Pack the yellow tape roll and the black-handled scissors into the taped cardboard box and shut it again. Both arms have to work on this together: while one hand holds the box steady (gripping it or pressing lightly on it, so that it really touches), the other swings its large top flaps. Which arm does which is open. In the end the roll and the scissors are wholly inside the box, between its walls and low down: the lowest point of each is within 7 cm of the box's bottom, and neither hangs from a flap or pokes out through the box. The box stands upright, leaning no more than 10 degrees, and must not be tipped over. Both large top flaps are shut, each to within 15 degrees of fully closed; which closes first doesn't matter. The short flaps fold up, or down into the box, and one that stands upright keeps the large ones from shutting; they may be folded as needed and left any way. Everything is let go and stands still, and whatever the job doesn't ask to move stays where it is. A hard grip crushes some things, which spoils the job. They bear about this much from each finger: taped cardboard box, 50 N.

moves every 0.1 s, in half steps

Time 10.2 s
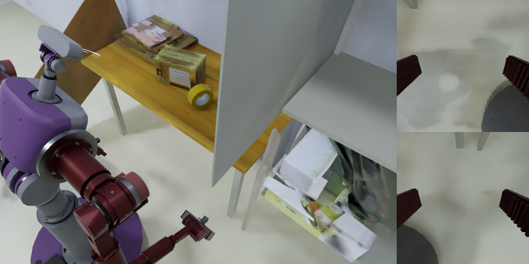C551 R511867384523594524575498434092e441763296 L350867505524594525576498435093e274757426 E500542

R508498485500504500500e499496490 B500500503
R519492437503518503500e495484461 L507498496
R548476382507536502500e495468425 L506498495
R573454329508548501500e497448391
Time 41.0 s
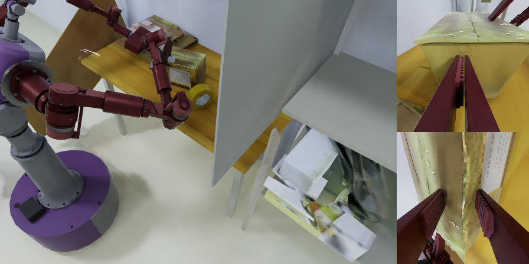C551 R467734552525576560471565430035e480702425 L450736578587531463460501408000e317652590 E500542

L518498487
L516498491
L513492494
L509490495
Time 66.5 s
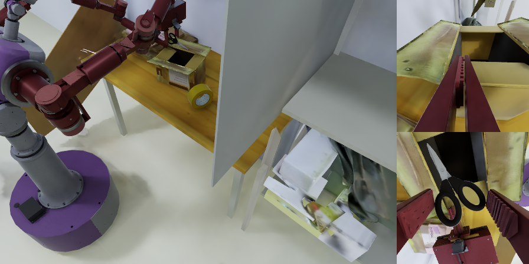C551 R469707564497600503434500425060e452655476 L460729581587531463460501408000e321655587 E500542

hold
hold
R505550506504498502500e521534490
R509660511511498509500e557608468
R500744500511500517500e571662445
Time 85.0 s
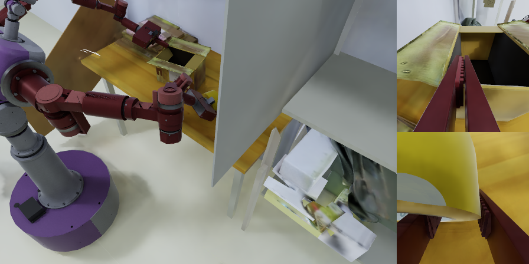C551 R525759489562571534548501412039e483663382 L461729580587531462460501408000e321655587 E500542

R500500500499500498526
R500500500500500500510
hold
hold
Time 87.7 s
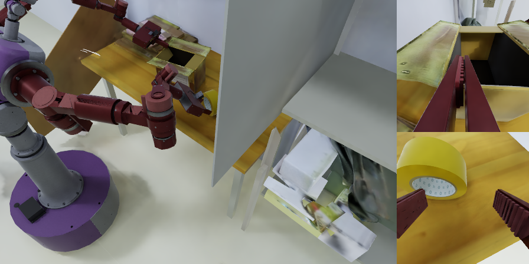C551 R512742482562572530542502409077e480656374 L461729580587531462460501408000e322655587 E500542

R482420555510538521500e521484577
R472432548508528519500e515486564
R484470521502512509500e506492529
R497494505
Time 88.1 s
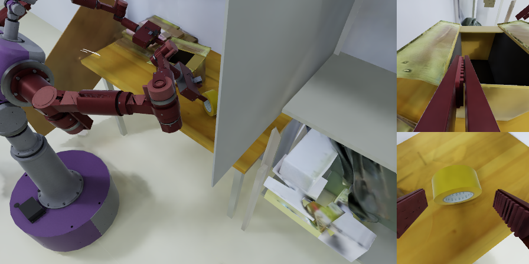C551 R508731490559577524526510404077e483654385 L460729581587531463460501408000e321655587 E500542

hold
hold
hold
R506498500501504502500e500500500
R521492503503514503500e502500512
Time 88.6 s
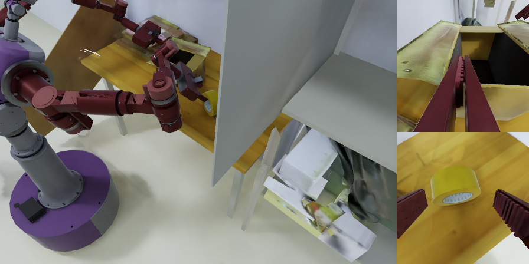C551 R510730490560577523523510403077e483654386 L460729580587531462460501408000e321655587 E500542

R541486505505526506500e505498527
R553480510506538510500e507498542
R557476512509548513500e507498554
R554474514510554518500e506498563
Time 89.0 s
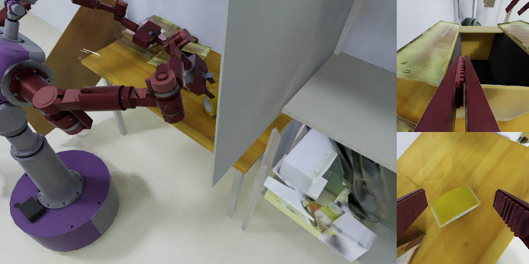C551 R521726491557581509491517402077e484653395 L461729580587531462460501408000e321655587 E500542

R546474516510558521500e506500571
R531478518512562524500e504502575
R515482521512562526500e500504577
R498484523509560529500e498506578
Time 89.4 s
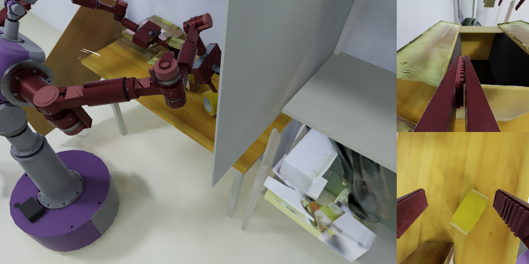C551 R527721495541591492445518419077e484654410 L461729580587531462460501408000e321655587 E500542

R484488524508556530500e496506575
R474492525506550532500e492508567
R467494523505544530500e493508559
R467496520502536524500e492506549
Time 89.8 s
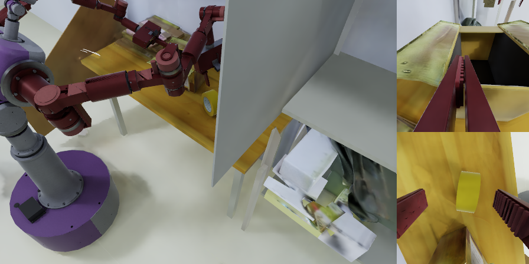C551 R522720499516598486417506445077e483655423 L461729580587531462460501408000e321655587 E500542

R475496516501526517500e493504535
R483498511501514510500e496504520
R493500504501504504500e498502507
hold
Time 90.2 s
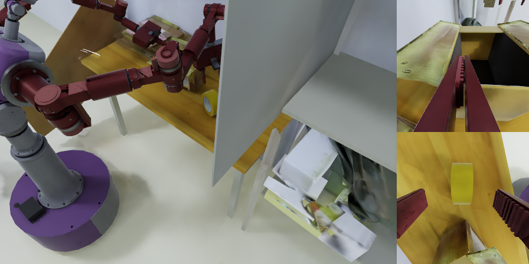C551 R519719501508599485412500453077e482657428 L460729580587531462460501408000e321655587 E500542

hold
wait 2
R503556503e504524499
R503662503e512570495
R496688495e511582491
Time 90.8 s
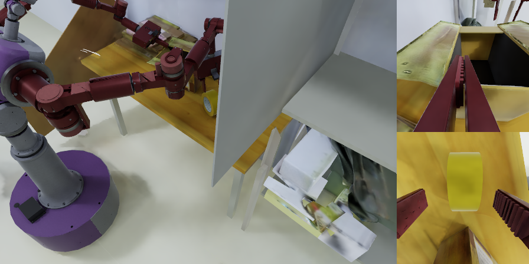C551 R519739502508599486412500453077e483663427 L460729580587531462460502408000e321655587 E500542

R494600492e506544495
R497522497
hold
hold
hold
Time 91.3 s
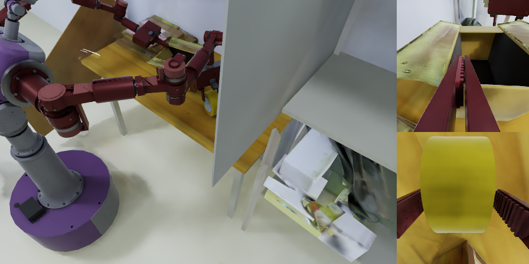C551 R518748501508599485412500453077e484668426 L460729580587531462460501408000e321655587 E500542

R500500500500498500492
R500500500500500500492
R500500500500500500484
R500500500500500500484
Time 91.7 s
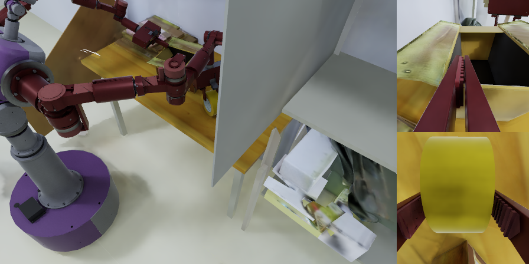C551 R518748501508599485412500453060e484668426 L460729580587531462460501408000e321655587 E500542

R500500500500500500484
R500498500500500500484
R500498500500500500484
R500500500500500500492
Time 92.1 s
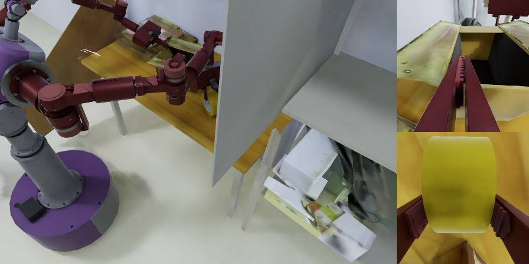C551 R518748501508599485412500453051e484668426 L460729580587531462460501408000e321655587 E500542

R500500500500500500492
R500500500500500500492
hold
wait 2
R503486513499496498490e496492514
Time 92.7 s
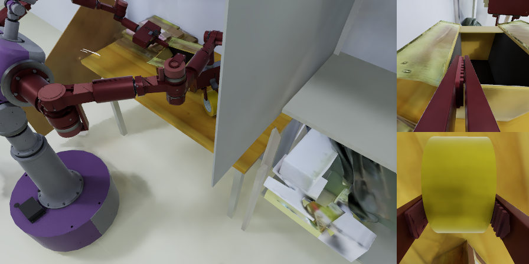C551 R518747501508598485412500452051e483667428 L461729580587531462460501408000e321655587 E500542

R507448549499484493490e486472546
R507396591500472487490e471446580
R500352616498466483490e451424605
R486322625496462480490e430406615
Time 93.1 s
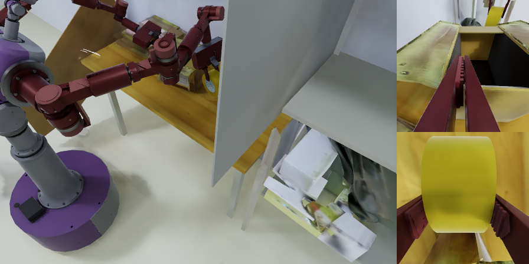C551 R519724519521597486425507435051e476656443 L461729580587531462460501408000e322655587 E500542

R471312617495462478490e415400610
R460322598493468480490e411406592
R459352569494476484490e420426569
R470408539497486490490e449454536
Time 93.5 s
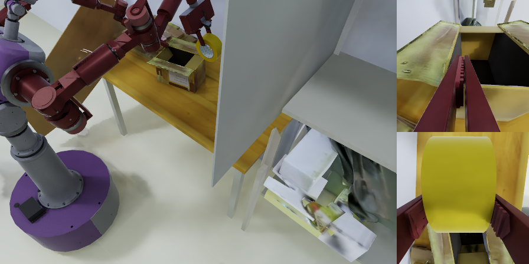C551 R512691537535593488442512419051e460640461 L460729581587531463460501408000e321655587 E500542

R486464515499494496490e481480511
R497492503
hold
hold
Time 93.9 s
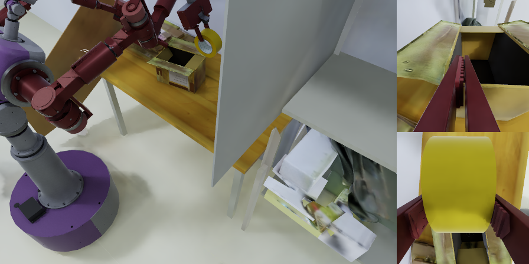C551 R511689539536592488443512419051e457638464 L460729581587531463460501408000e321655587 E500542

hold
R463514531501494507490e483506523
R375546593501480526490e436520573
R301574630501470541490e397532607
R319568606499476535490e405530589
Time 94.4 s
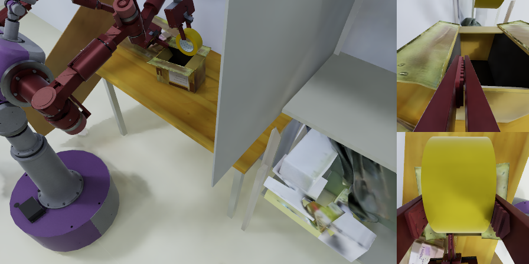C551 R484698556519598492454502411051e446641475 L461729580587531462460501408000e322655587 E500542

R416532543499490514490e453516540
R482508507
R503498497
hold
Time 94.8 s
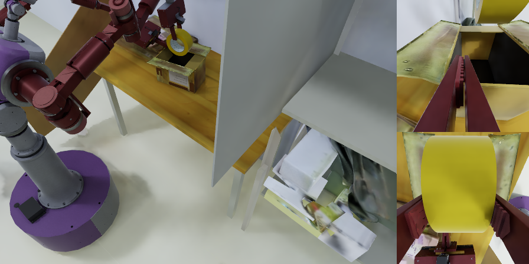C551 R477701560515599493457500410051e441643480 L460729581587531463460501408000e321655587 E500542

hold
hold
R504526502e504514502
R510590502497500500490e530550498
R513656500e555594490
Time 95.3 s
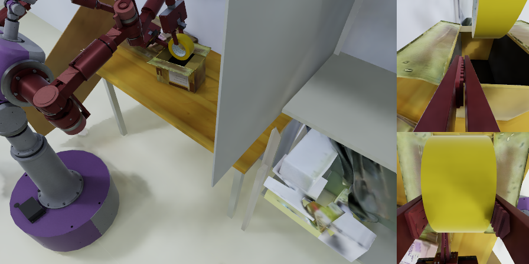C551 R479713560516598492456500410051e445649479 L460729581587531463460501408000e321655587 E500542

R506688495e567618480
R499668490501500502490e557610475
R495610491e536574480
R498546494e513532491
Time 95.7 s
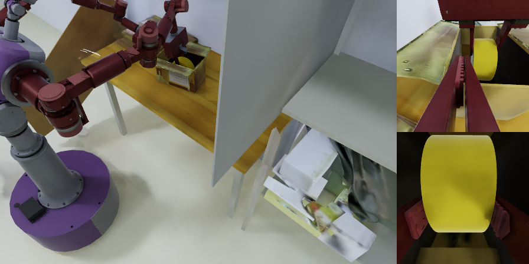C551 R479742559515598492456499410051e455667475 L460729581587531463460501408000e321655587 E500542

R499510498
hold
hold
hold
R500498500500500500517
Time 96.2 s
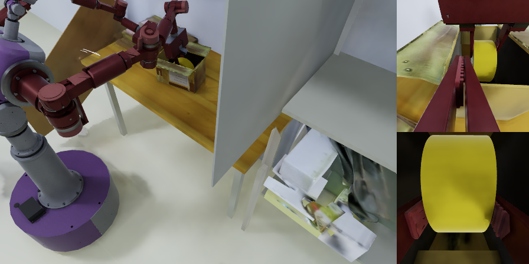C551 R479743559515598492456499410056e456668475 L460729581587531463460501408000e321655587 E500542

R502498499500500500517
R500500500500500500507
hold
hold
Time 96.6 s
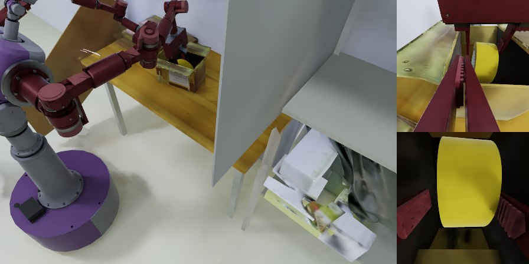C551 R479743559515598492456499410068e455667475 L460729581587531463460501408000e321655587 E500542

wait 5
R501458502e496478501
R500380503e484436506
R498362501e481426506
R497426500e490460501
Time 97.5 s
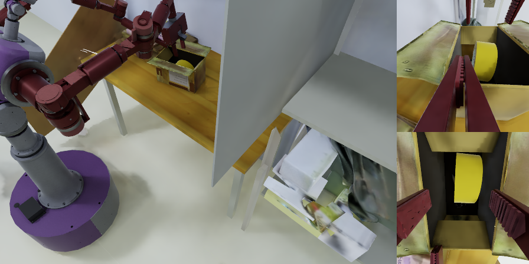C551 R478722560516598493456501410068e452658476 L460729581587531463460501408000e321655587 E500542

R499484498
hold
hold
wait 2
R500498500e503500497
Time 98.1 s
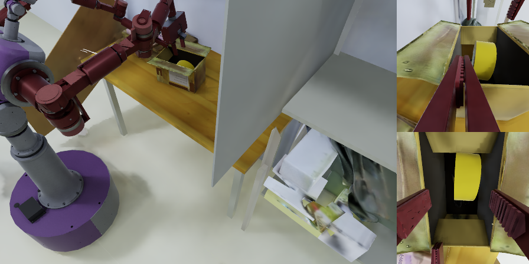C551 R478722560516598493456500410068e453657476 L460729581587531463460501408000e321655587 E500542

R500496500502500499500e508500494
R497494500505500496500e518500484
R495490497506498495500e525500476
R492488494506496492500e529500473
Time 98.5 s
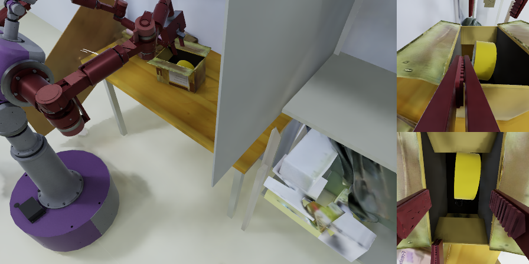C551 R477720559519598496457504410068e456657473 L460729581587531463460501408000e321655587 E500542

R488488489506496492500e532500467
R484490482508496491500e534500463
R481492474508496491500e539502456
R476494468508496491500e539502454
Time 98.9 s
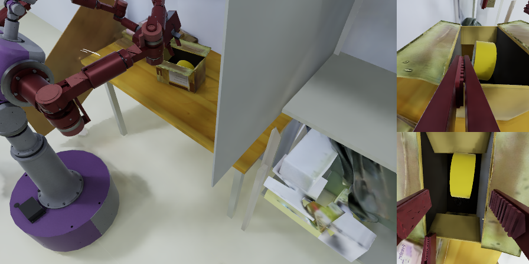C551 R473718555526597502460513409068e464657464 L460729581587531463460501408000e321655587 E500542

R469498461508494491500e539502451
R464504449508494491500e540502445
R461510441508494494500e540502442
R459514433506492495500e536502440
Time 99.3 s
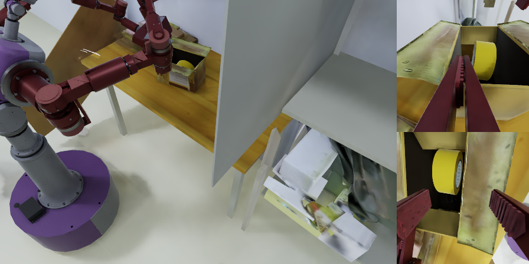C551 R465720544531595509465520408068e472658453 L460729581587531463460501408000e321655587 E500542

R456516427505492493500e533502443
R456520424506494495500e529502444
R460520422505494496500e527502445
R462520422503494497500e523502449
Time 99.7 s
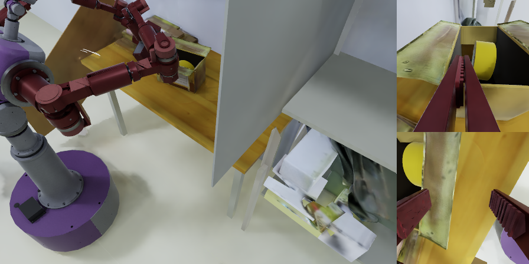C551 R455724528534593513470524408068e478658442 L460729581587531463460501408000e321655587 E500542

R463520426503494497500e519504455
R467518433e514502461
R475514445e511502470
R482510460500496500500e508502475
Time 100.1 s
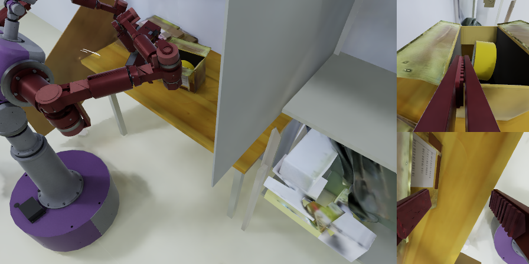C551 R449728515534593515473525407068e481659434 L460729580587531463460501408000e321655587 E500542

R491506477e505500485
R498502491e502500493
hold
hold
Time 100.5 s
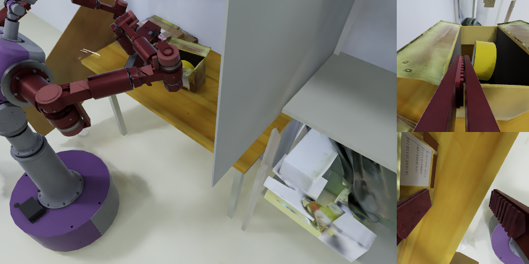C551 R448729513534593515473525407068e482659432 L460729580587531463460501408000e321655587 E500542

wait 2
R504504507506502500500e503504495
R513520518517504501500e509518477
R520536530528506502500e516532455
R524546535538506504500e519542436
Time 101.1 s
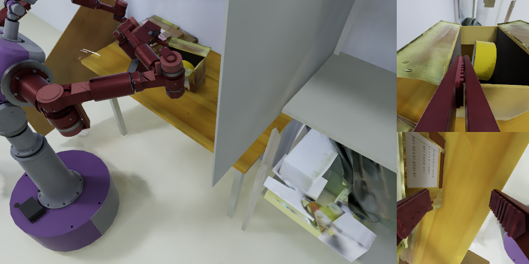C551 R451733518533590529470540413068e484663426 L460729581587531463460501408000e321655587 E500542

R523544533542502506500e519546423
R518536527542500506500e515544419
R507526520538500507500e509538427
R501516510528498505500e505528441
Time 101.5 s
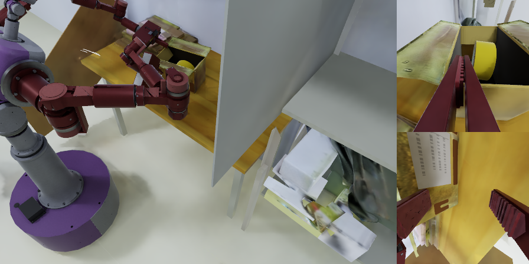C551 R453740524529579554468561428068e487671412 L460729581587531463460501408000e321655587 E500542

R498510504517498504500e503516463
R500504500507500502500e500506484
hold
hold
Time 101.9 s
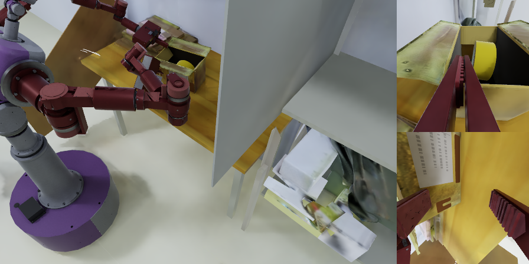C551 R453741524528576559467565431068e487673408 L460729580587531462460501408000e321655587 E500542

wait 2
R505500512 L499504493498504501500
R510498521 L497510487498510501500
R507498515 L498508491500506500500
R506498513 L499514496
